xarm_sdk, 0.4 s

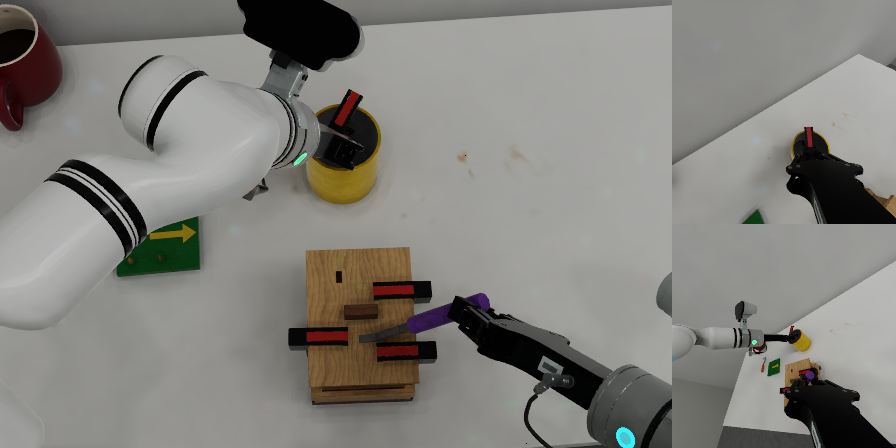R 279 -89 170, 65 50 -57, 0 -75 -66, 13. L 488 4 94, 41 -29 -87, -59 -81 -1, 16. Camera 101 35 795, 39 -4 -92, -9 -100 0
right.set_servo_cartesian([279.0, -89.2, 170.5, -130.7, -29.0, -29.4])
right.set_gripper_position(185)
left.set_servo_cartesian([487.7, 3.8, 93.7, -179.7, -29.8, -36.0])
left.set_gripper_position(216)

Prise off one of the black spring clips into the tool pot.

right.set_servo_cartesian([280.4, -87.0, 175.0, -129.9, -29.2, -29.8])
right.set_gripper_position(4)
left.set_servo_cartesian([485.6, 0.2, 80.9, -179.7, -29.7, -36.1])
left.set_gripper_position(421)
